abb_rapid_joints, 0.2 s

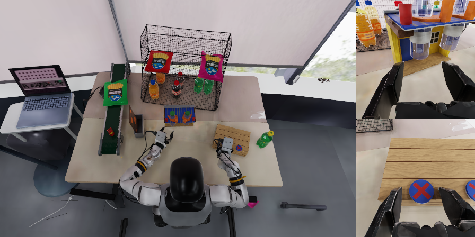R joints -6 -39 -5 -31 74 51 -54, 308 -242 76, 77 -23 -60, -28 -96 1, 51. L joints -31 45 -46 1 -51 -6 16, 391 78 92, 91 -40 -12, -40 -91 1, 52. Camera -146 44 1126, 51 -2 -86, -1 -100 2
T_ROB_R: MoveAbsJ [-6.4,-38.9,-4.8,-31.0,74.2,51.5,-53.8], vmax, fine, tool0;
T_ROB_R: g_MoveTo 51.1;
T_ROB_L: MoveAbsJ [-31.3,44.6,-46.4,1.0,-51.1,-6.2,15.8], vmax, fine, tool0;
T_ROB_L: g_MoveTo 52.3;

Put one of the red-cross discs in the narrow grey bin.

T_ROB_R: MoveAbsJ [-5.8,-38.7,-3.8,-30.2,72.3,50.3,-52.4], vmax, fine, tool0;
T_ROB_R: g_MoveTo 52.0;
T_ROB_L: g_MoveTo 52.7;
